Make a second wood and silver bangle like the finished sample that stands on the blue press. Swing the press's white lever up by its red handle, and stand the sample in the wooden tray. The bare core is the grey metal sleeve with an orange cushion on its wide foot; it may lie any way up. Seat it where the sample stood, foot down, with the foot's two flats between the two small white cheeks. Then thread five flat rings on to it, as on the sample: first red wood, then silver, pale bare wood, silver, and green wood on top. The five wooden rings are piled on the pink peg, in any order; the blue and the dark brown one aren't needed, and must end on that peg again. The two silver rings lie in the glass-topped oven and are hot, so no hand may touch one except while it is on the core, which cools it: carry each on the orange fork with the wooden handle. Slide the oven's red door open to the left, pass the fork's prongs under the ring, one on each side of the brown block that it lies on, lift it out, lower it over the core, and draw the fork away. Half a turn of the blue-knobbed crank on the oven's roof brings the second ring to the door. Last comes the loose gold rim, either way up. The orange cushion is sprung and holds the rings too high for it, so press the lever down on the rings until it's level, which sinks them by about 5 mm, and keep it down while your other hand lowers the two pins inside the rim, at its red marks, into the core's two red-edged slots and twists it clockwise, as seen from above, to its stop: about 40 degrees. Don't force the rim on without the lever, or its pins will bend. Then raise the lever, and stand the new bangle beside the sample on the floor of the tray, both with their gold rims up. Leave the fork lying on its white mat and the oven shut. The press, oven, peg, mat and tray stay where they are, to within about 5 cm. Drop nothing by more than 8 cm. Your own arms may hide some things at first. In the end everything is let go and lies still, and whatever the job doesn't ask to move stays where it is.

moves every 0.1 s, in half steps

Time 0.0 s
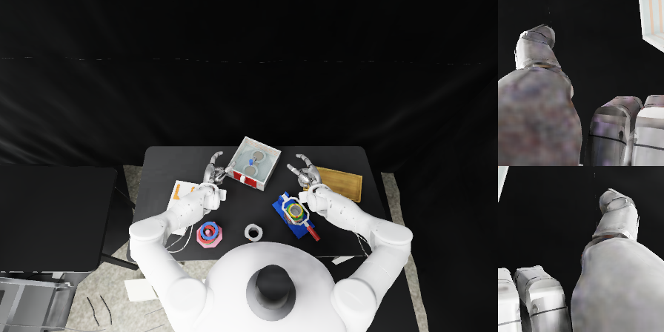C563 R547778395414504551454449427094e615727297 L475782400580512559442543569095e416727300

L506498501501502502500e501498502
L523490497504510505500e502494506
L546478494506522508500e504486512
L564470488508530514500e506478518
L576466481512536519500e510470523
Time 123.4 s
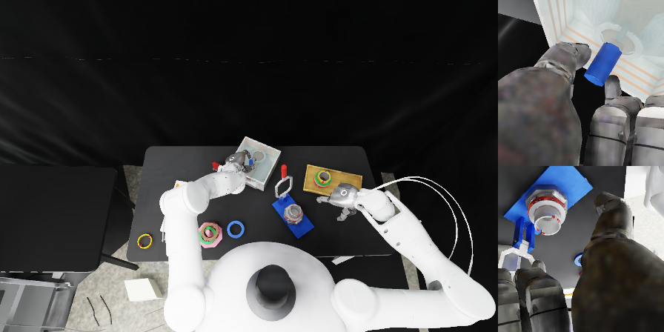C563 R581763338500600501566501425084e638701255 L500790404548584525454500589029e451698323

L500500500500500500483
L503500500500500500483
hold
hold
hold
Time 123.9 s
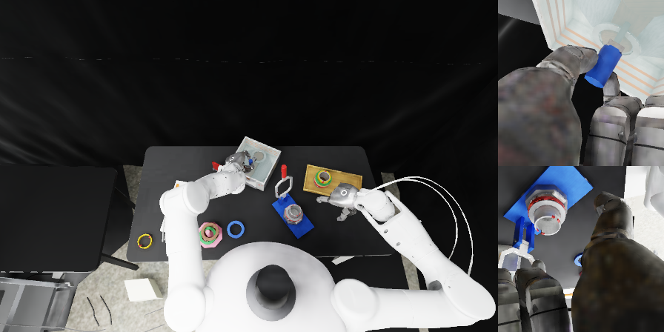C563 R581763338500600501566501425084e638701255 L500791404548584525454500589016e451698323

hold
L512500499
L524500494
L500500500
L500500500
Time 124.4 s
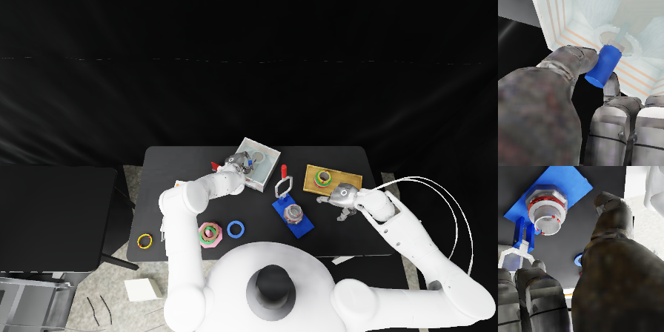C563 R581763338500600501566501425084e638701255 L500790402548585523455501589016e451697323

L495502506
L488502514
L483500508
L480500503
L482500504
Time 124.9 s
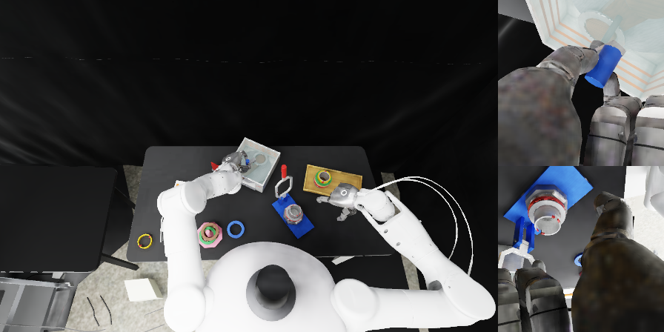C563 R581763338500600501566501425084e638701255 L497791404548584524455500589015e449698322

L492500503
L496500501
L496500501
L496500501
L492500506
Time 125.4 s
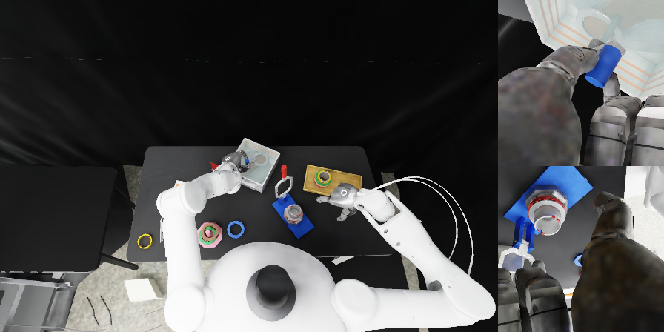C563 R581763338500600501566501425084e638701255 L496790404548584524455500589015e449698322

L489500511
L487502513
L487502513
L486500518
L484500525
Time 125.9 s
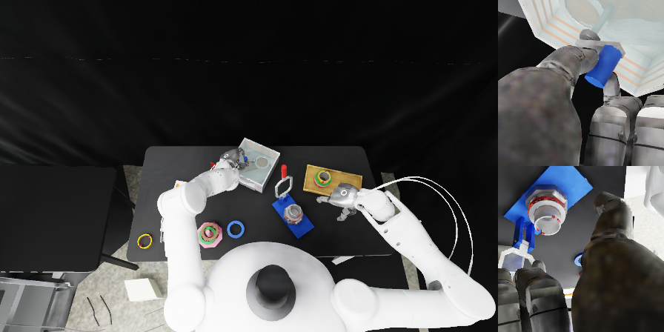C563 R581763338500600501566501425084e638701255 L494790408549584524455500590015e449700322

L488500517
L491502517
L492502526
L494500518
L496500518
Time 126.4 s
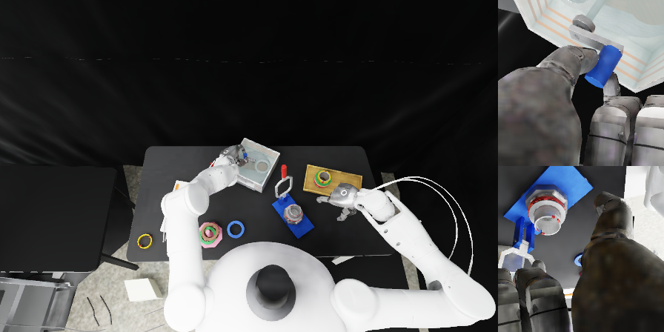C563 R581763338500600501566501425084e638701255 L494790413549584524456500590015e452703323

L500502526
L498502517
L501502517
L507502522
L501502514
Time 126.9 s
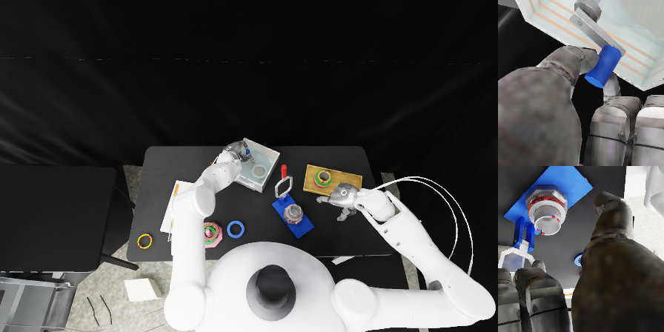C563 R581763338500600501566501425084e638701255 L497790417549584524456500590015e456707323

L504502512
L512502516
L506502511
L505502506e500516497
L513502507e505518496
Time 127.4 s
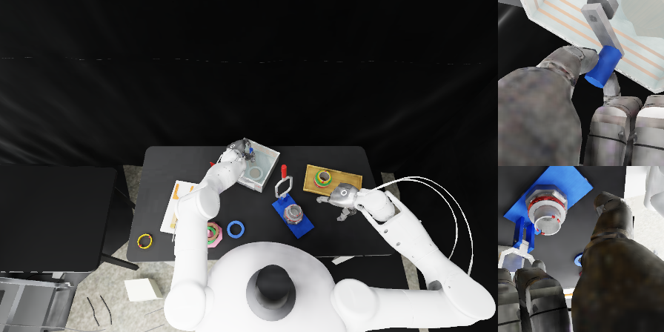C563 R581763338500600501566501425084e638701255 L502790420549584524455500590015e459711322

L506502505
L508502501
L514502499
L509502498
L508502497
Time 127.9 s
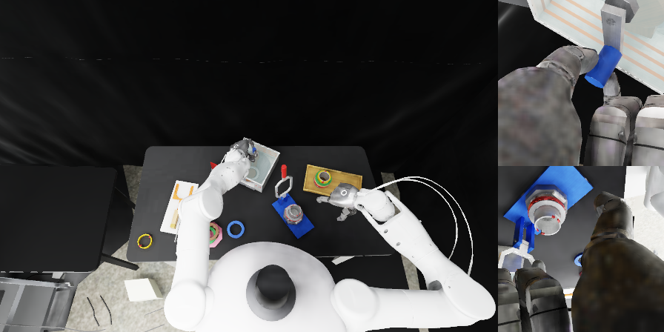C563 R581763338500600501566501425084e638701255 L505790420548584525455500589015e461712322

L512502496
L508502497
hold
L497502500498498501517
L497502500498498501517
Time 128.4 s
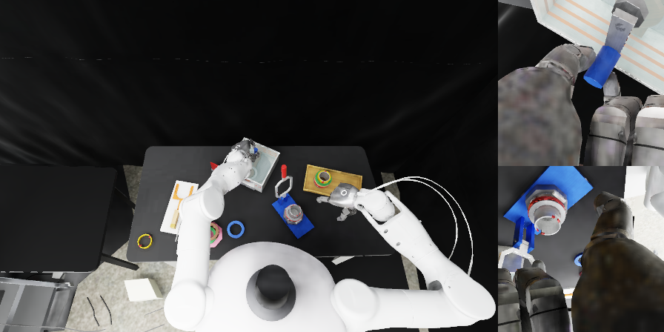C563 R581763338500600501566501425084e638701255 L506791419548584524454500589023e462712322

L497500500500500500507e489506499
Le489506499
L496502501
L500500500
L502500499500500500518
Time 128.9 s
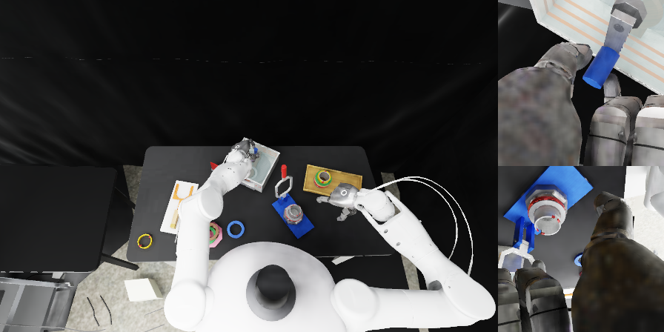C563 R581763338500600501566501425084e638701255 L506791419548584524454500589031e461712322

L500500500500500500518
L498500501500500500509
hold
hold
hold
